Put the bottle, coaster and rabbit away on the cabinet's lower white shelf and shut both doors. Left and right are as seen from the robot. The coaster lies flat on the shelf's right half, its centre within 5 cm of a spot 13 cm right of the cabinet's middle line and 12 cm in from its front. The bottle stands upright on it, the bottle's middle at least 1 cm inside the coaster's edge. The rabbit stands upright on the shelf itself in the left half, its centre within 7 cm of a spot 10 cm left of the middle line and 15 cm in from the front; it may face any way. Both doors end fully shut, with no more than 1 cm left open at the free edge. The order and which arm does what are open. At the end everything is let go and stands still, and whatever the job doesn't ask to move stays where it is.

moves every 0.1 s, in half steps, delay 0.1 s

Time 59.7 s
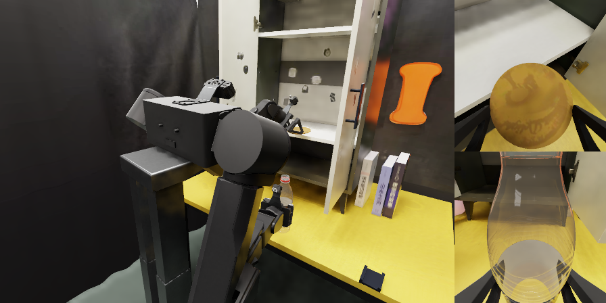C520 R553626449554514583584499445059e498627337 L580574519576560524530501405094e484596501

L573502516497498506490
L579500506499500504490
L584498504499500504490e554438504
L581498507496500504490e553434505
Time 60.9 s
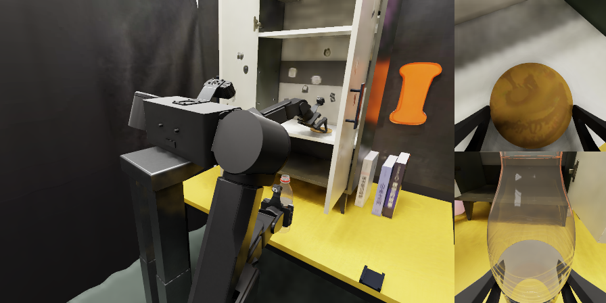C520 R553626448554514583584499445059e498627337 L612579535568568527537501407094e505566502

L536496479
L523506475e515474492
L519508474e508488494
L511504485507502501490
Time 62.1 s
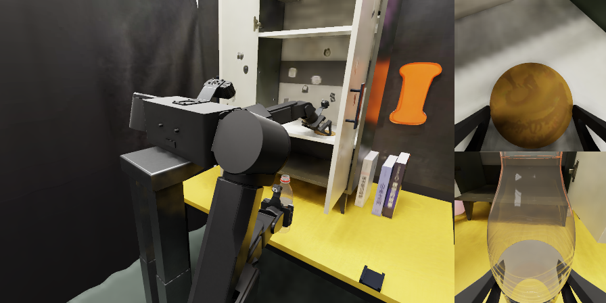C520 R553626448554514583584499445059e498627337 L616582535567569527537501407094e509560501

L511498480
L509498481
L511498483
L511500483
L509500481
L508498483
L505500491
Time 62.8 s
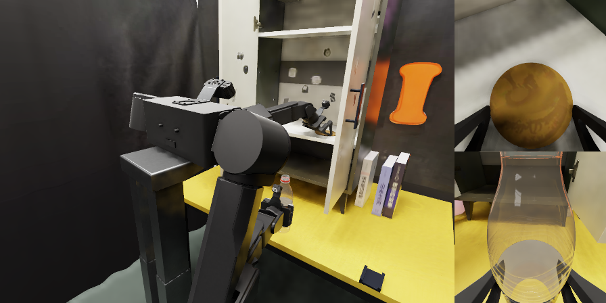C520 R553626448554514583584499445059e498627337 L617582533568568527536501407094e509560500

hold
hold
hold
hold
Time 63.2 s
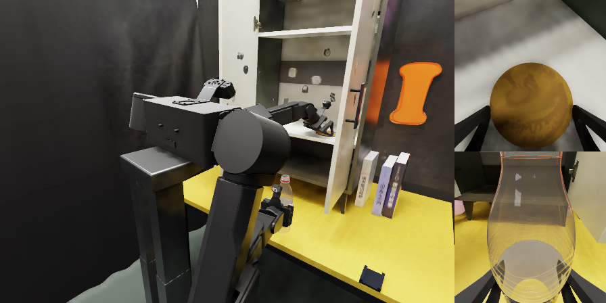C520 R553626448554514583584499445059e498627337 L617582532568568527536501407094e509560500

hold
L499498501500500500514
L499498501500500500507
L499498501500500500506
hold
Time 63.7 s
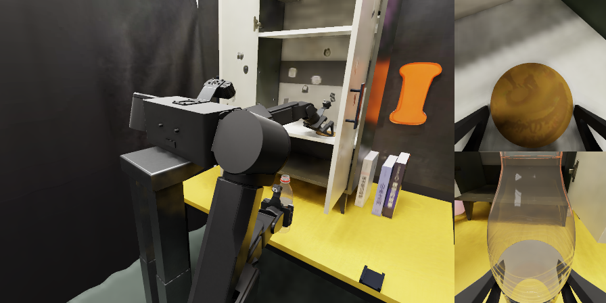C520 R553626448554514583584499445059e498627337 L617582532568568527536501407099e509560500

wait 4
L497492500
L494484500
L493474499
L492474500
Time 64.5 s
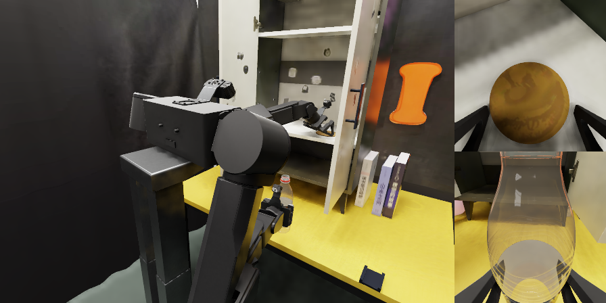C520 R553626448554514583584499445059e498627337 L617580531568569526535501406099e508561500

L472466495
L447460495
L436464487505502486500
L436470478509502478500
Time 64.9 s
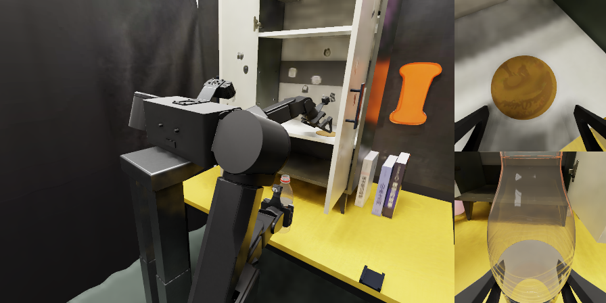C520 R553626448554514583584499445059e498627337 L610575527568568525535500406099e503569502

L434482468509504478500e430582522
R512478514500502500490 L434482463509504478500e433572517
R524454527 L431480466512504478500
R531428540e539520552 L432484461511506480500
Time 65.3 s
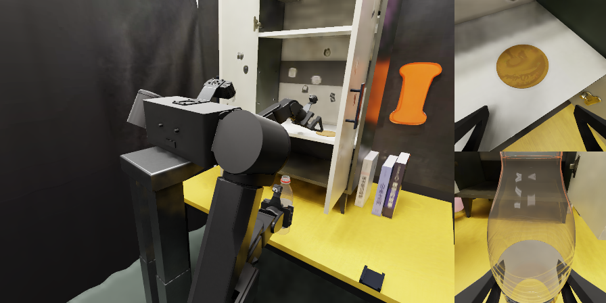C520 R554626450555518582583500445059e499628340 L597573520577557527533499406099e492584504

R536416544507502496490 L429492462509504481500
R530424541506502497490 L428486466508502480500
R523428543506502497490 L429486464508504480500
R524428542506502497490e553512560 L429486467508504480500
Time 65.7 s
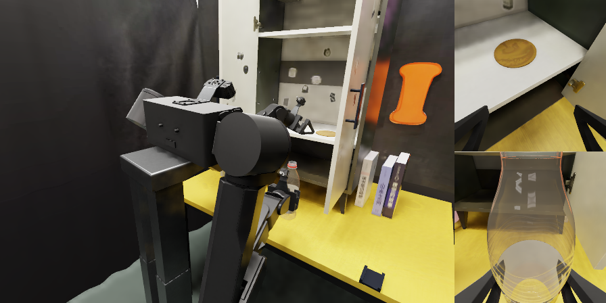C520 R561613457557517581582500442059e506631350 L585573512584547527530500405099e481596503

R526426543e563510561 L427488467508502480500
R523426543504498496490 L427490467506502481500
R526428540 L427494467506504481500
R524430542 L424494473508502480500
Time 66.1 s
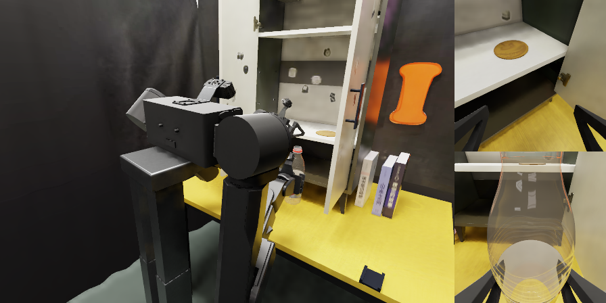C520 R566602464558517580581500441059e516632362 L573572504590534525527499404099e469605500

R527428541504502496490e566494567 L423500477508500483500
R530430539e573490565 L421508482507500487465
R523432543 L420510486507500490465
R526440540500500497490 L420514492507498493478e417530478
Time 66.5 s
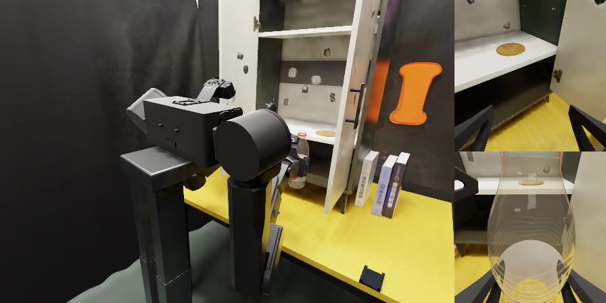C520 R571588470559514579580501440059e526631375 L559574500593524526527500404066e456613496

R530442541 L422520496504498496500e417526478
R528440543501502499490e569472564 L424526500501496499500
R534440540e577466558 L422528507504496501500
R527440544497500494490 L425528507504496501500
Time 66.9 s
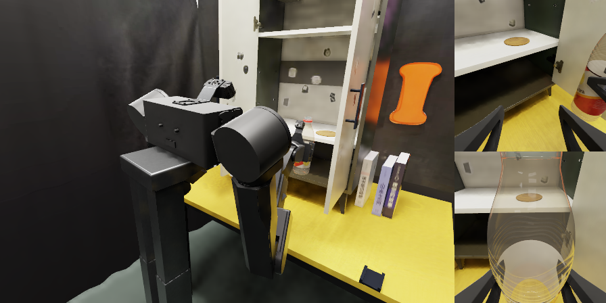C520 R576576478560513578579502439059e536627387 L545579499593522529529501404063e440617492

R530446541 L427532508
R531446540499502499490 L428532510504496501500
R530440541e566450553 L427534511504496501500
R533440541500504500490e570444548 L427534508504496501500
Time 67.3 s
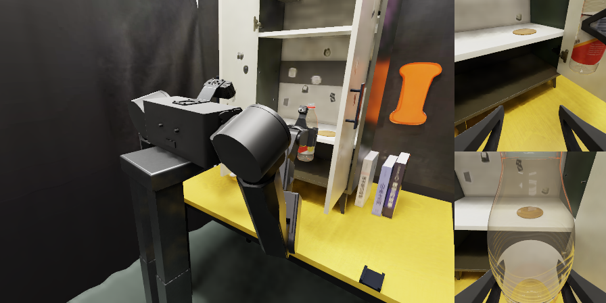C520 R582566484562515577578503437059e546619398 L532586501593521531531503405063e421616488

R529440546 L427534508
R537452543 L428534510503498503500
R541460547497504500490 L428532513503496503500
R544460546e554440536 L428534513504496504500
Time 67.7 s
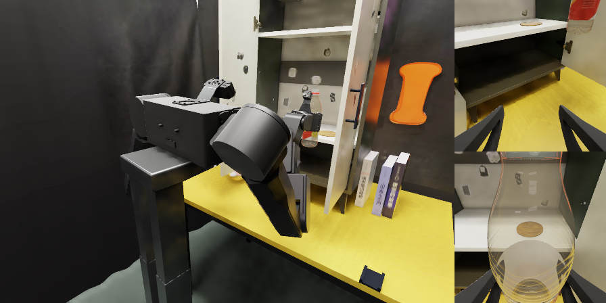C520 R588555492563514577577500437059e556609407 L519593503592520534534504406063e403612483

R543464554500504500490e552438535 L430528514
R543470559497504494490 L429524524504496504500e416450476
R556490555493508499490 L428520531504494504500e423448477
R556500557493508502490 L432518535503496503500
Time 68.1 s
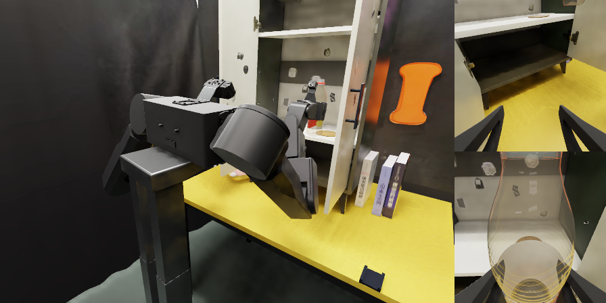C520 R596548502565513575575500434059e563599415 L506597506591519536535505407063e387603479

R553500560497508503490e528446529 L432514544506496505500
R550502563497506503490e528444529 L434514553504494507500
R552506562493506496490 L437510553503494506500
R556512557494508500490 L437508556504496504500
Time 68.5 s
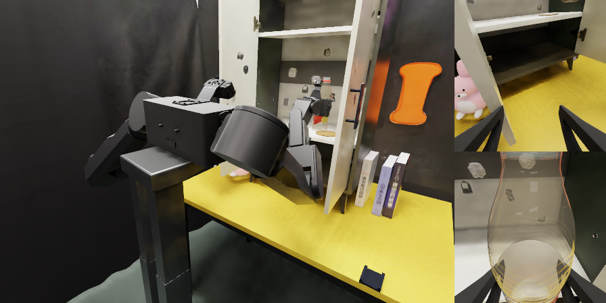C520 R606547513569512572572501431059e566591420 L493599513591519538537507407063e375592476

R550518560494508503490 L438504557504496504500
R549512562496506504490e513438534 L440510564503494506500e469454495
R555508559497506503490e517430532 L444506566504494504500e477464495
R559506554494510497490 L446506570504492504500
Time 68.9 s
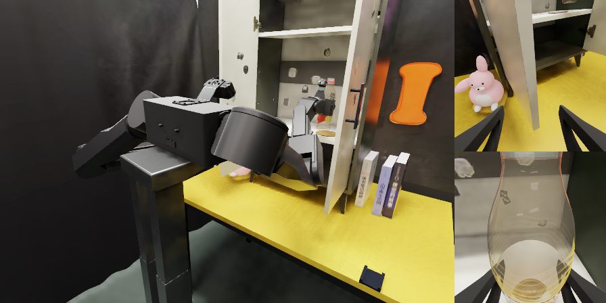C520 R614548524571512569569502428059e567581427 L483599523590518540539509408063e369583475

R550520549493508502490 L466510575503492506500
R536530550493506504490 L486512583504494504500
R540528540496506504490 L499510584504496501500
R529528522496504504490e505460513 L516512580503494503500
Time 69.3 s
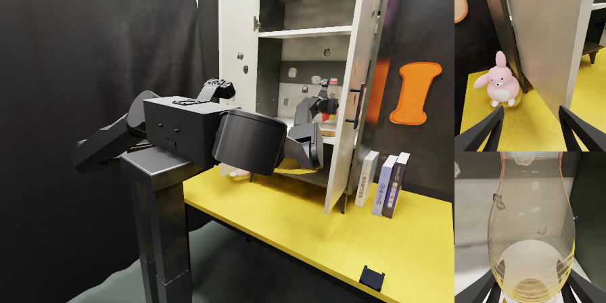C520 R622551534574512566567500425059e568572432 L478601537588518544542512410063e369581479

R514526505e510482498 L529516574
R508522497496502496490 L539512569503498500500
R515516492 L536514572504496501500
R515516492 L535518571503496503500
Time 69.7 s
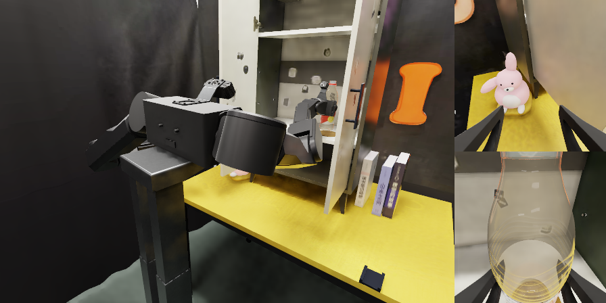C520 R621552536573513567567501426059e567568434 L485604549587518546545513411064e377584489

R515520492 L536516569503496503500
R514520491 L536516572503494503500
R514520491e517494488 L538516571
R514518491e517492488 L535520562500494500500
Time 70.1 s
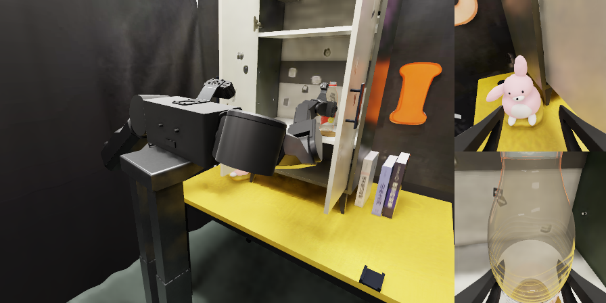C520 R621555537573515567567504426059e567568434 L492605562586517548546516413063e386587496

R518504489496502493490 L521518542e539526514
R519500488 L519516532
R518500489 L520512532
R518500489 L520506538
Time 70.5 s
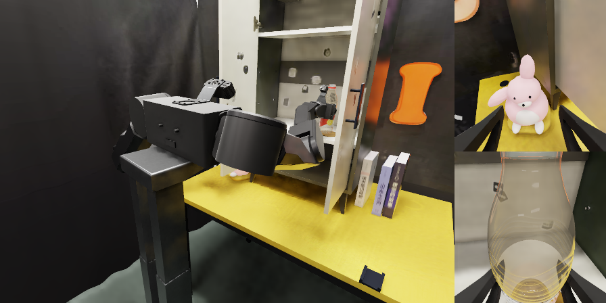C520 R621556537573514567567502426059e568568433 L497607570585518550547516413064e393590500

R518500489 L517508529500496500500
R514502491e515486492 L513512521
R507502496e514486494 L515508514
R504502498 L512508514
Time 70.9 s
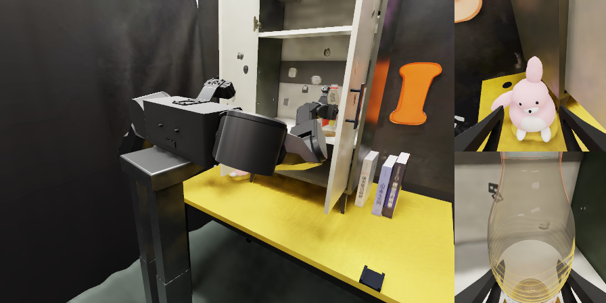C520 R623556535574514566567501425059e570567432 L499609574584518551549517414063e397591503

R500500500 L513504515
L515506514
L512506514501498499500
L509506508
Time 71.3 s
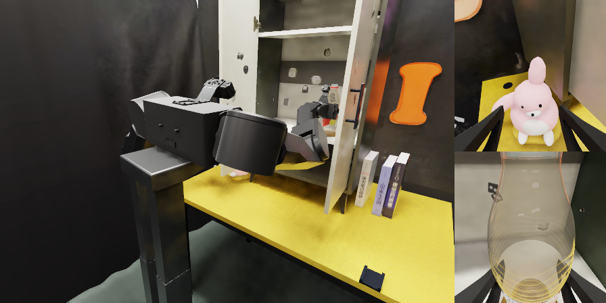C520 R623556535574514566566500425059e570566432 L500609577584517552549517415064e399592504

L507504501
L506502500
L506500500
L506500500
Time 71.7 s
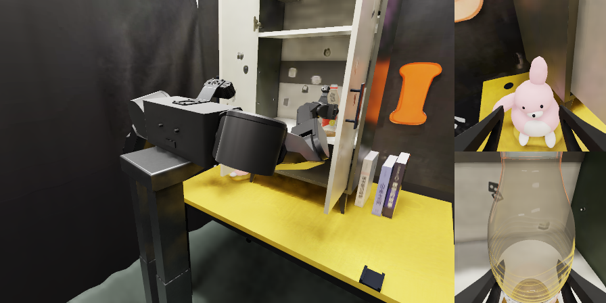C520 R623556535574514566567501425059e570566432 L500609577584518552549517415064e400592504

L506500500
hold
hold
hold
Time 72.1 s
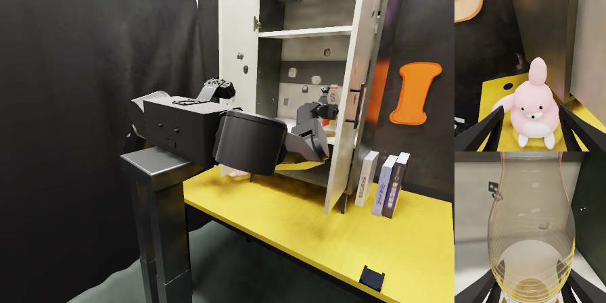C520 R623557535574514566566501425059e570566432 L501609577584517552549517415064e401593504

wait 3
R500500500500500500533 L522506512
R500500500500500500533 L543510527
R500500500500500500525 L558512535
R500500500500500500506 L555516535
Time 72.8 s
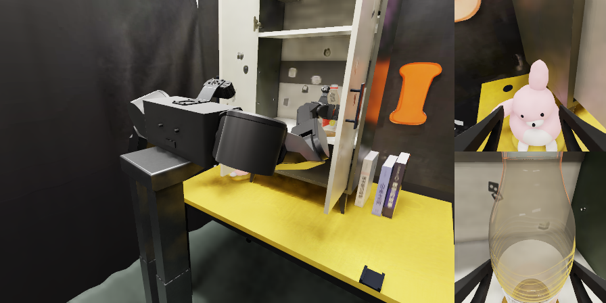C520 R623557535574514566567501425091e571567432 L508610581584517552549518415064e408594507

R485498489 L549518535
R472494477 L548518534
R457488470e517528470 L545516534
R449488466e519526468 L542516534
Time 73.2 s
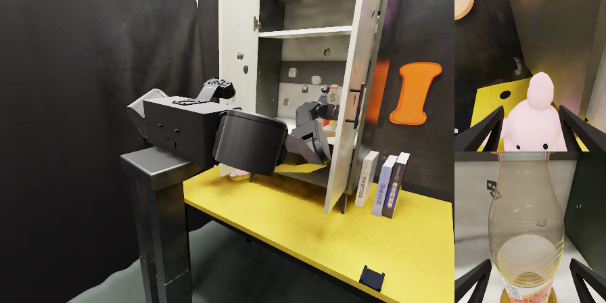C520 R620557531575516564565501424091e572570429 L518612587584516552549518415064e420594512

R441484461501496496500 L535516530
R436484454503496497500 L531516526
R438490461503494497500 L523514519
R445496457503492497500 L512512511
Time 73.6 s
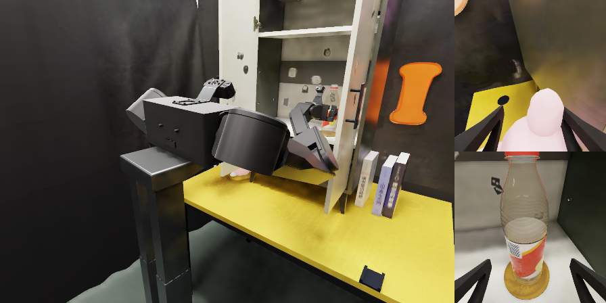C520 R610556522574516565566501424091e575575422 L526614592584517552550517415064e428593515

R446504449501490499500 L500506506
R452508449501492499500 L494504503
R452512449500492500500 L496502502499500501460
R446510449500492500500 L496502502499500501460
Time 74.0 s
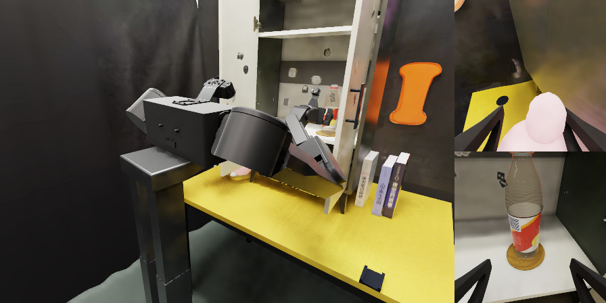C520 R602558512572518567569501427091e578581414 L526615592584517552549517415051e430593515

R450508451501492499500 L496500502500500500460
R452512449500490500500 L496500502500500500472
R450512445500492500500 L496500502499500501472
R453510448500492500500 L496500502500500500472
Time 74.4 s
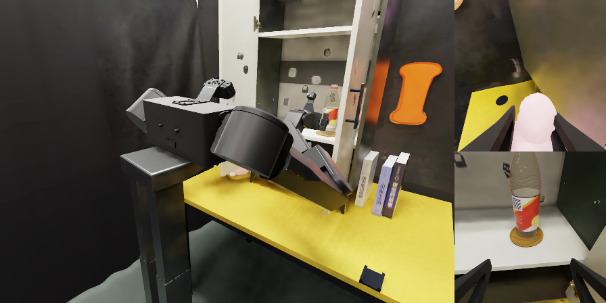C520 R594561502569520570571500430091e579586407 L526615592584517552549517415037e430593515

R449512449500490500500 L497498503
R453510448500492500500
R456512451500492500500e493532466
R471506470e491526480
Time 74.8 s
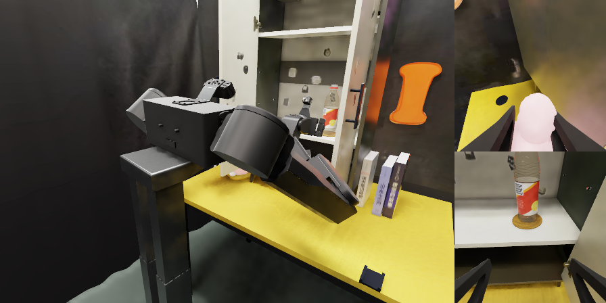C520 R586564492565521573575499433091e580590400 L526615592584517552549517415037e430593515

R474506475
R482500472501498501500
R479502472
R482506475
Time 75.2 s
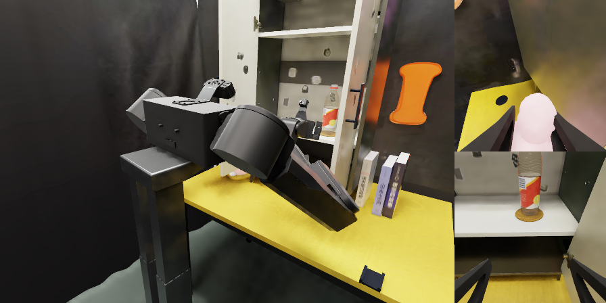C520 R582566488563522574576500435091e579593397 L526615592584517552549517415037e430593515

R484504482500498500500
R484502485
R488502486
R488504486500498500500
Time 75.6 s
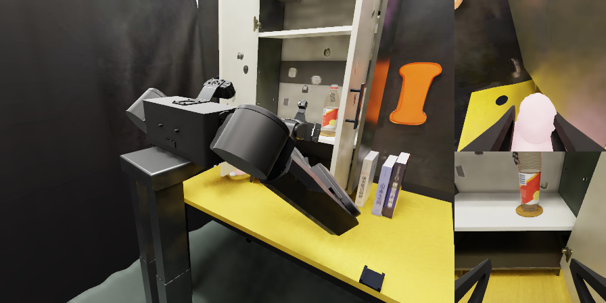C520 R580566485563522575576500436091e579595395 L526615592584517552549517415037e430593515

R487506485
R491502486
R493502493
R496500496
